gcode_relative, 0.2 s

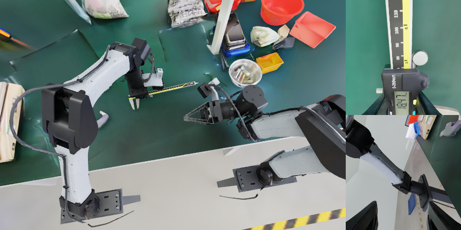R 203 -64 169, -2 100 2, 32 2 -95, 49. L 388 94 43, 3 0 -100, -100 -7 -3, 26. Camera -4 5 700, 39 -4 -92, -16 -99 -3

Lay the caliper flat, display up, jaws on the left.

T1 G91 G1 X-0.3 Y-0.1 Z-0.6 A0.0 B0.0 C0.0 S49.8
T2 G91 G1 X0.5 Y0.1 Z-3.9 A0.0 B0.0 C0.0 S0.0
